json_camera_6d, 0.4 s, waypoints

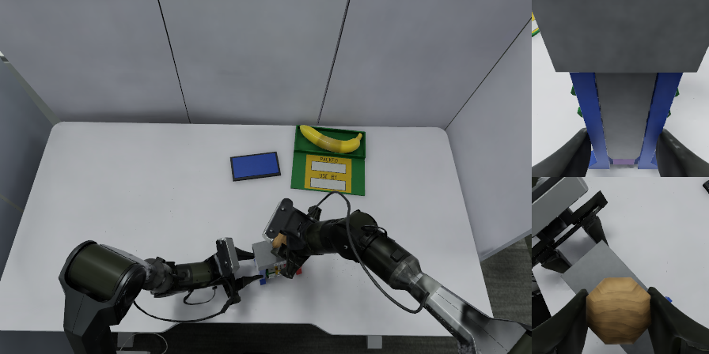R 32 135 778, -47 21 85, 43 -79 43, 38. L -26 213 896, 83 2 56, 27 86 -44, 46. Camera 952, 2 -46 -89
{"right": {"position": [0.032, 0.135, 0.778], "rotation": [-0.771, -0.569, -0.285, 0.425, -0.794, 0.434], "gripper": 0.038}, "left": {"position": [-0.026, 0.213, 0.896], "rotation": [0.488, -0.515, -0.705, 0.273, 0.857, -0.437], "gripper": 0.046}}

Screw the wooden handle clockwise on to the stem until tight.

{"right": {"position": [0.031, 0.134, 0.778], "rotation": [-0.415, -0.902, -0.120, 0.862, -0.432, 0.266], "gripper": 0.000}, "left": {"position": [-0.027, 0.215, 0.898], "rotation": [0.501, -0.518, -0.693, 0.273, 0.855, -0.442], "gripper": 0.000}}
